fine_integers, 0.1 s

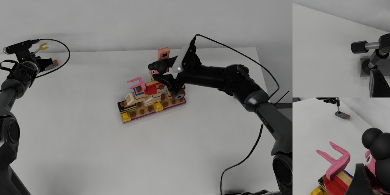R 385 -67 241, 43 81 -40, 88 -48 -3, 51. L 531 390 92, 67 23 -71, 32 -95 -1, 20. Camera 5 1 853, 43 -3 -90, -6 -100 1
38470,-6736,24051,-19289,-11267,-12376,5098,53084,39022,9242,-27532,-4485,-11366,2028

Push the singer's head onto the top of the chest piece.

38489,-6727,24211,-19278,-11236,-12393,6203,53080,39017,9236,-27538,-4494,-11381,1986
